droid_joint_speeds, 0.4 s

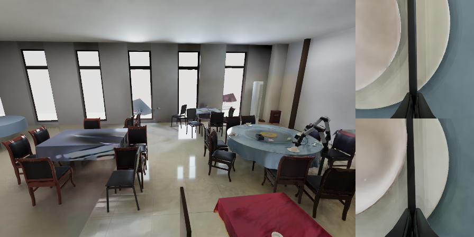R joints -7 106 46 -6 13 27, 358 -479 -34, 36 -26 -89, -59 -80 0, 6. L joints 8 114 64 -23 -10 -34, 391 484 -26, 25 21 -95, 68 -73 2, 6. Camera 17 3953 1235, 67 -69 -25, -72 -70 0

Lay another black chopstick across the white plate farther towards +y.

[-0.01, 0.01, 0.02, -0.02, -0.02, -0.02, 0.79, -0.01, 0.01, 0.01, -0.02, 0.00, -0.01, 1.00]
